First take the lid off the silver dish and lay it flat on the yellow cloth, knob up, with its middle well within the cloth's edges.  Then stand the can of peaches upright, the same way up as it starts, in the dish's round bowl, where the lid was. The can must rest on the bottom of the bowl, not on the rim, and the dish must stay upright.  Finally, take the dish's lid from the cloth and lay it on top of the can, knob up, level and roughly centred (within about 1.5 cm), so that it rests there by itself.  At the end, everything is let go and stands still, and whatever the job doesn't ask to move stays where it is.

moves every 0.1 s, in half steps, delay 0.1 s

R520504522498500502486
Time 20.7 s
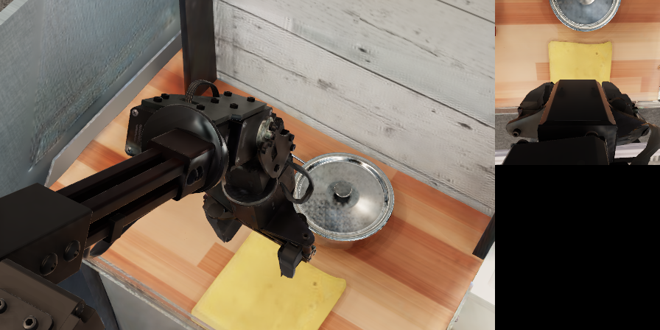C556 R504634321509599505418504557047

R541504546498498504485
R548508553497498506491
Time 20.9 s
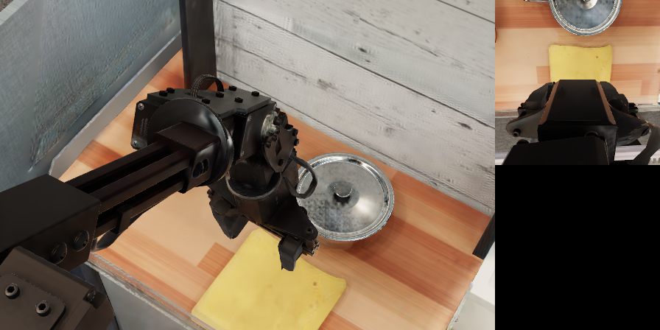C556 R507635325509600505417505556037

R549512549495500509500
R547512549497500508500
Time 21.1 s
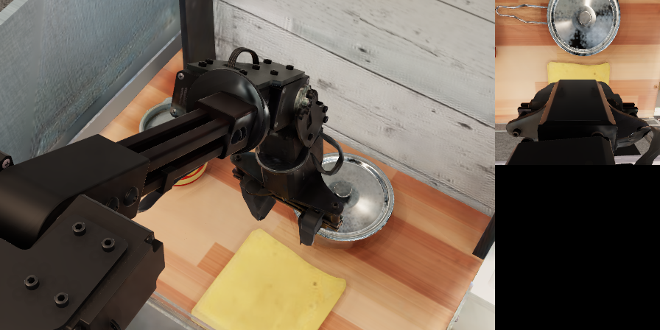C556 R512636331505600502417503556036

R543514546497500506500
R529510529
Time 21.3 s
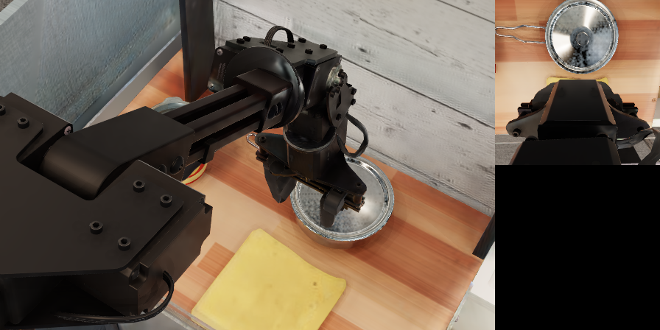C556 R515637335504600501417503556036

R525512524498498504500
R520514520499498506500
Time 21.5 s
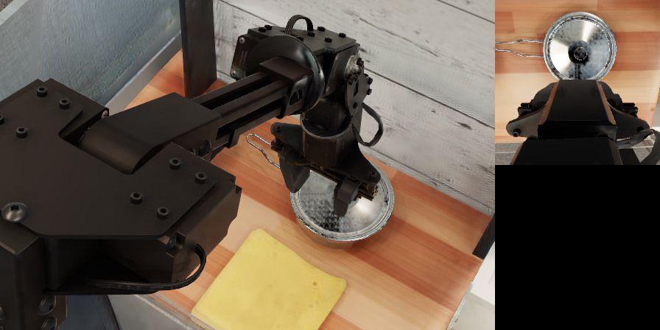C556 R518638337503600500417502555036

R522514520
R518514514
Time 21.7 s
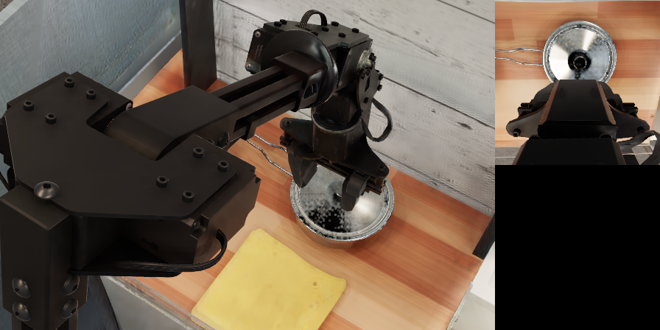C556 R519640339502600500417502556036

R515510512500498502500
R511508511
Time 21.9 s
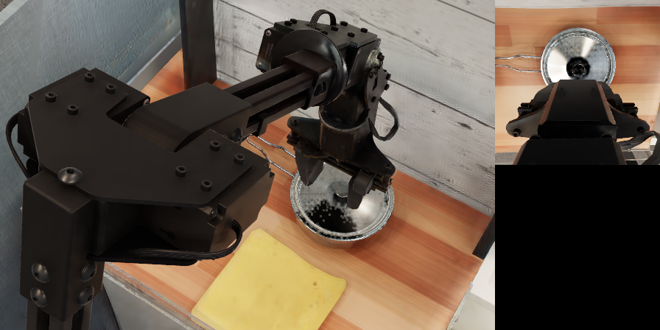C556 R521641340501600499417502555036

R511506513500498504500
R513506511
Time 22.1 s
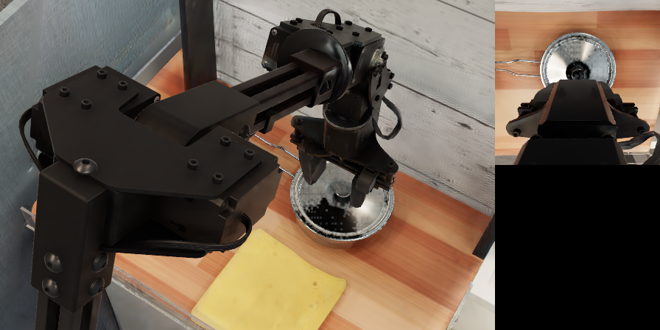C556 R521642341501600499416501555036

R513506511
R509504507500500502500
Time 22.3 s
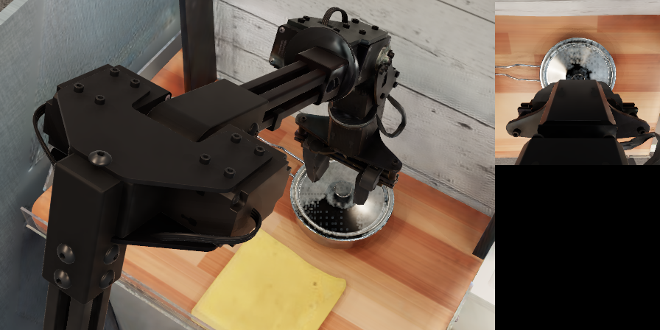C556 R522643342500600499417501555036

R506500503
R504500502
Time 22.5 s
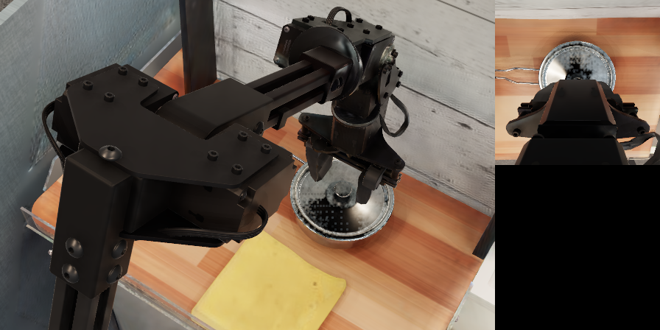C556 R522643342500600498417501555036

hold
R502498502
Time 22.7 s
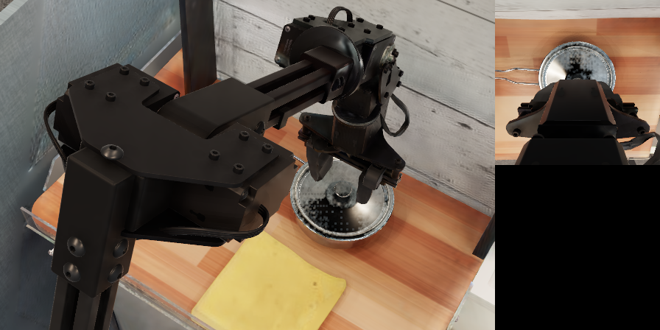C556 R522643342500600498417501555036

R504496502
hold
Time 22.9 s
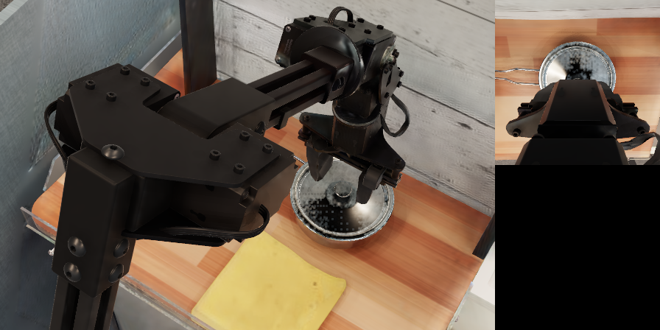C556 R523643342500600499417500555036

hold
hold
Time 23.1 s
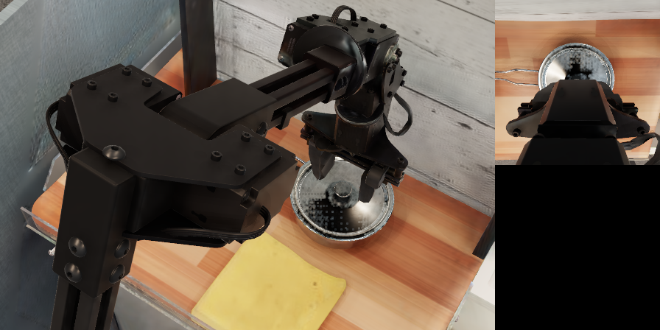C556 R523643342499600499417500555036

hold
R498506502
R494510505
R492514505
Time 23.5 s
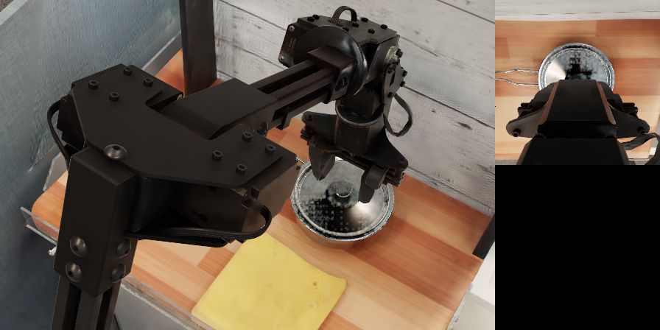C556 R523643342499600498417500555036

R492512505
R494514503
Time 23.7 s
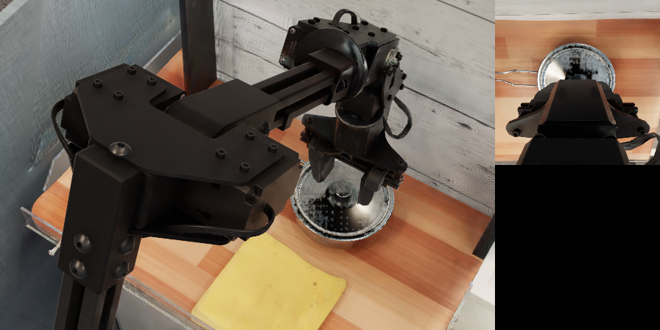C556 R523644343499600499416500555036

R494516503
R496514502
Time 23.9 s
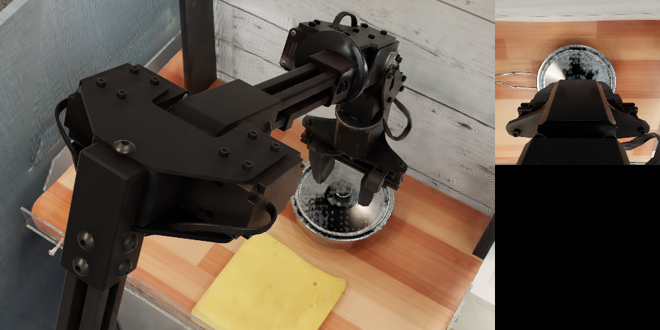C556 R523645343499600499416500555036

R496514500
R496516500
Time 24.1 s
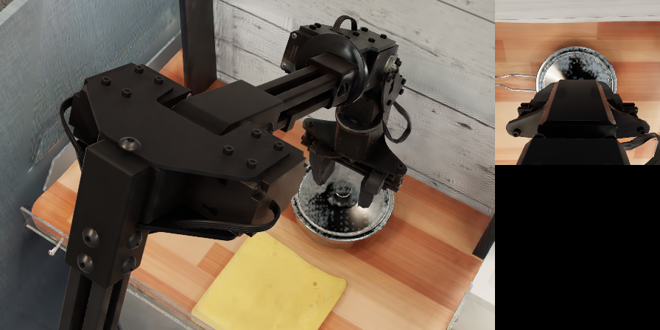C556 R523646343500600499416500555036

R496512500
R494514499
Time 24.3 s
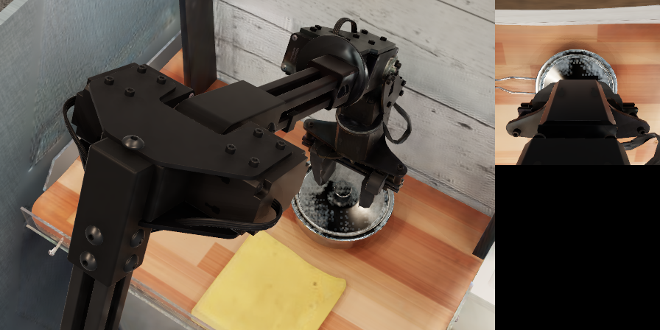C556 R523647343500600500416500555036

R494516501
R494518499
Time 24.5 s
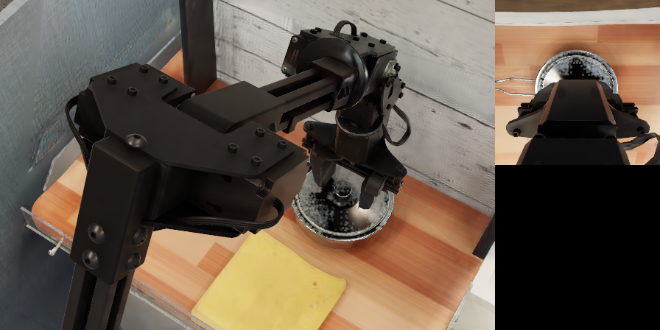C556 R524648344500600500416500555036

R494516499
R500500500
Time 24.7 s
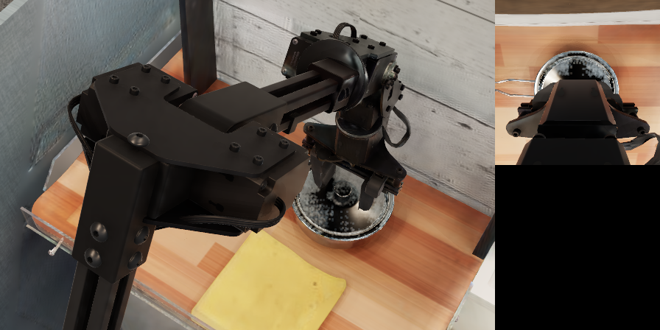C556 R524648344500600500416500555036

R500500500
hold
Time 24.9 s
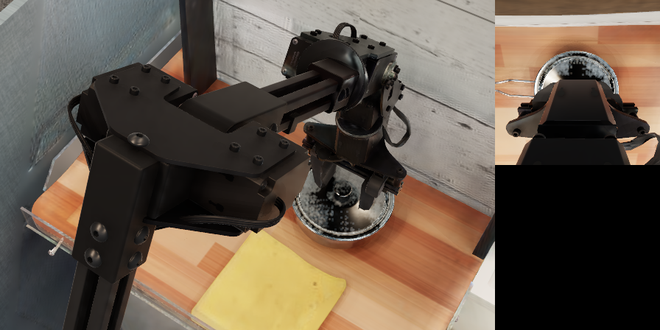C556 R524648344500600500416500555036

R496506498
R494506499500500500465
R496508498500500500465
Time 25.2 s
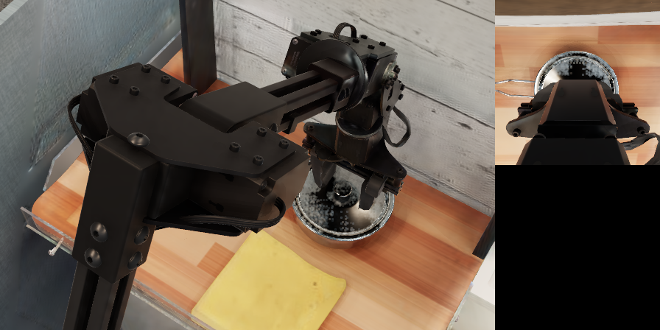C556 R524648344500600500416500555019

R498504498500500500479
R500502500500500500486
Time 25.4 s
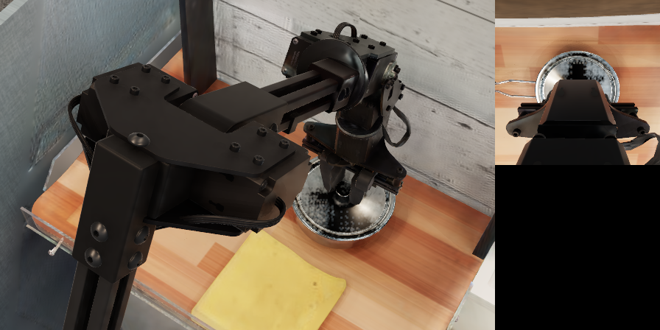C556 R524648344500600501416500555016

R500502500500500500486
R498502500500500500486
R498478500
R500452500
R484448480
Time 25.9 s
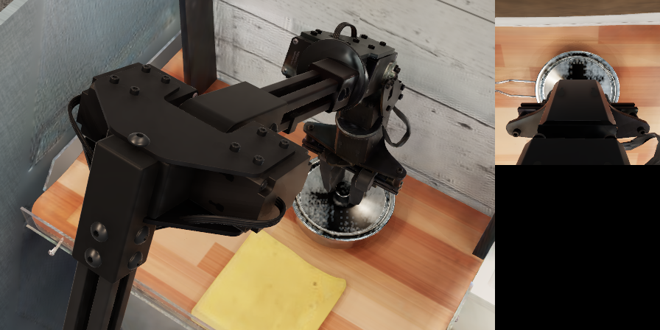C556 R523648342498600497417500555016

R467456457
R467460457
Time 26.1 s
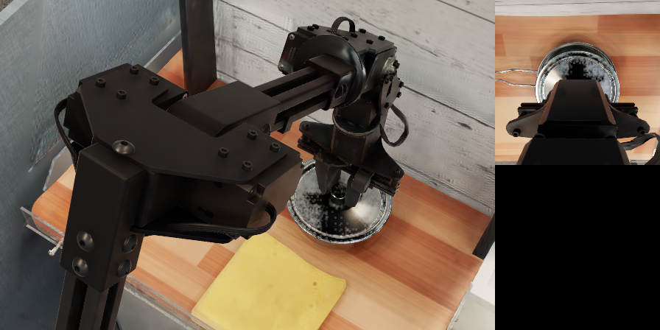C556 R520644339498600497417500555016

R465474457
R459480452
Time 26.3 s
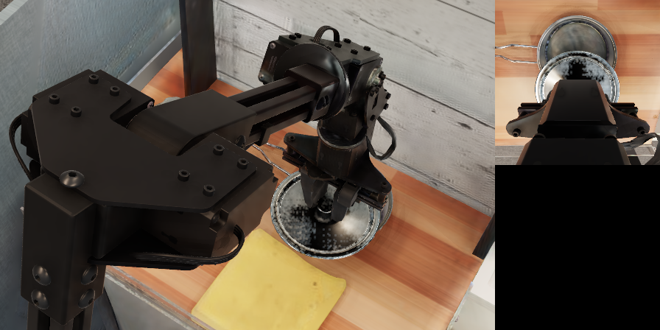C556 R517642334498600498417500555016

R461482456
R466500461
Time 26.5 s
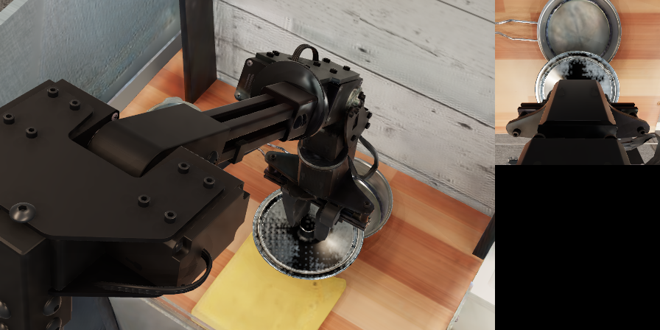C556 R512642328498600498416500554016

R470518465
R470524465500500500490
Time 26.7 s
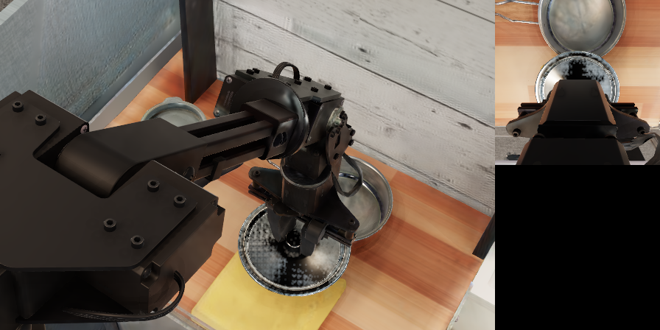C556 R510644325498600498416500554016

R484508484
R493510495
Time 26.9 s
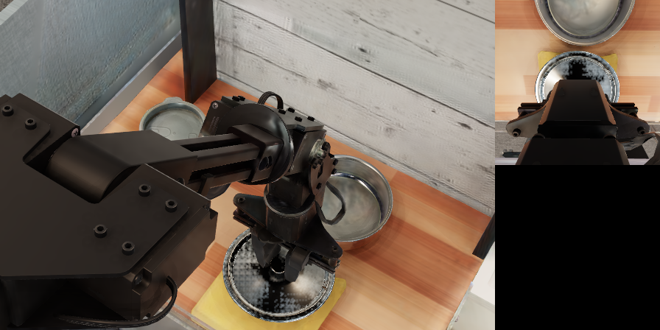C556 R508647323498600497416499554016

R496516500
R496520496
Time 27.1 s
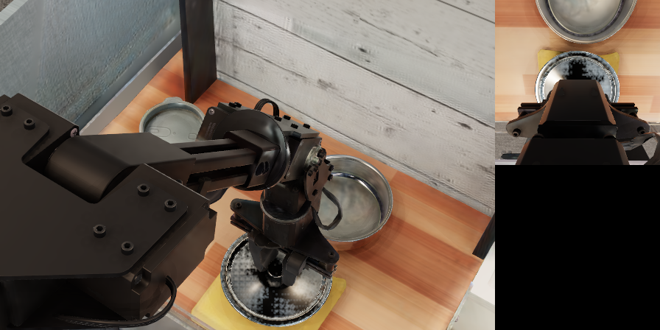C556 R508647323499600499416499554016

R496516498
R496516496
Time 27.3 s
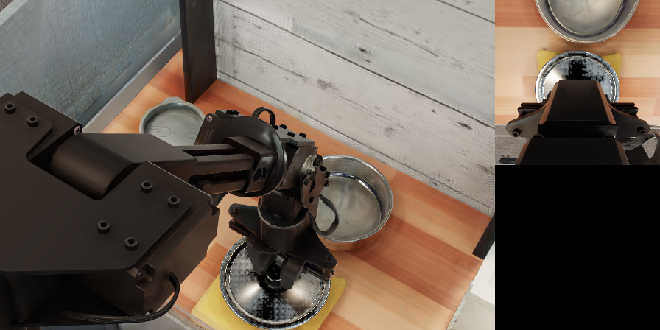C556 R507650322499600499416499554016

R496512498
R496512498
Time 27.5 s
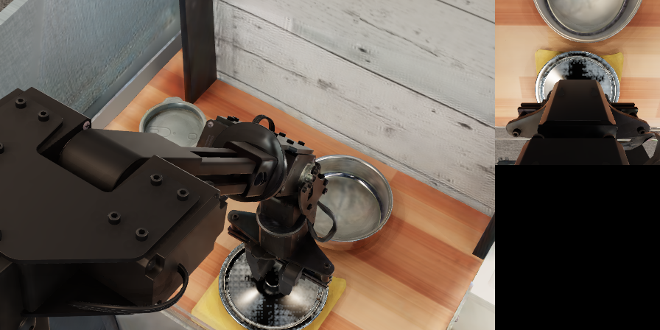C556 R507651322499600500416499554016

R498512500
R498512500
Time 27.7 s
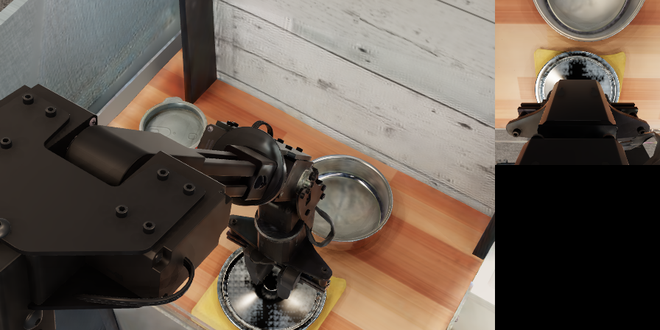C556 R507653322499600500416499554016

R498506500
hold
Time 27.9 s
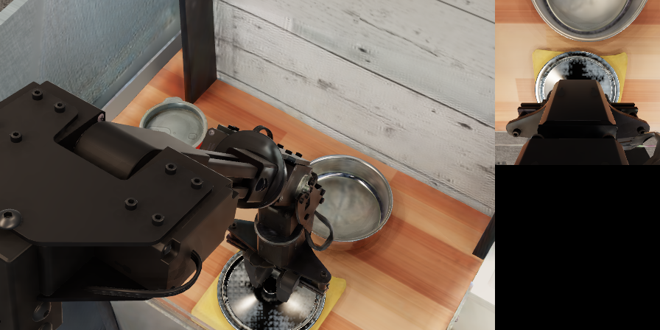C556 R507653322499600500416499554016

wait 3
R498494500500500500520
R498488500500500500520
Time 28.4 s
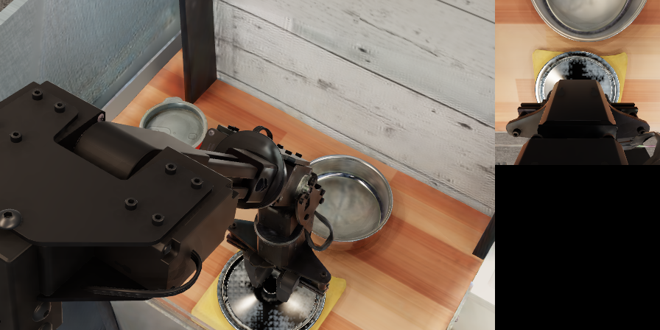C556 R507653322499600500416499554025

R498466500500500500516
R500444500
